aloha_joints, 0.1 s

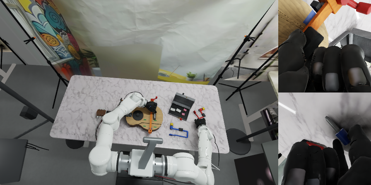R joints -102 -53 101 -81 -87 -20 13, 409 -509 17, 4 16 -99, -97 24 0, 24, tips 19 -136 208, 31 -154 192, 12 -122 113, 25 -126 115, 25 -115 98. L joints 27 -84 -6 -37 113 -34 51, 517 -70 87, 15 3 -99, -3 -100 -3, 15, tips -8 153 187, 1 165 190, -9 130 109, -4 126 98, 9 126 85. Camera -80 13 1416, 50 3 -87, 7 -100 0
[0.474, -1.474, -0.097, -0.650, 1.974, -0.586, 0.889, 0.16, -0.008, 0.153, 0.187, 0.001, 0.165, 0.190, -0.009, 0.130, 0.109, -0.004, 0.126, 0.098, 0.009, 0.126, 0.085, -1.774, -0.917, 1.754, -1.408, -1.510, -0.357, 0.226, 0.26, 0.019, -0.136, 0.208, 0.031, -0.154, 0.192, 0.012, -0.122, 0.113, 0.025, -0.126, 0.115, 0.025, -0.115, 0.098]

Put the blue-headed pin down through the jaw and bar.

[0.474, -1.474, -0.097, -0.650, 1.974, -0.586, 0.889, 0.00, -0.009, 0.154, 0.187, 0.001, 0.166, 0.190, -0.009, 0.130, 0.109, -0.004, 0.126, 0.098, 0.009, 0.126, 0.085, -1.769, -0.920, 1.747, -1.394, -1.517, -0.351, 0.216, 0.24, 0.019, -0.136, 0.208, 0.031, -0.154, 0.192, 0.012, -0.122, 0.113, 0.025, -0.126, 0.115, 0.025, -0.115, 0.098]
